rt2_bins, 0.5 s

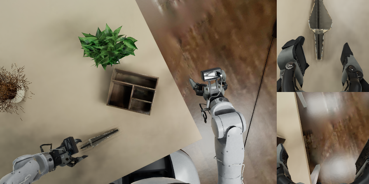R 453 -248 194, 79 11 -61, 12 -99 -2, 121. L 200 282 71, 17 -74 -65, -93 -34 14, 58. Camera 335 26 1375, 7 -1 -100, -10 -100 0

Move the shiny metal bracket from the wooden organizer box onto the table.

0 128 128 128 128 128 128 0 123 149 175 128 128 129 106
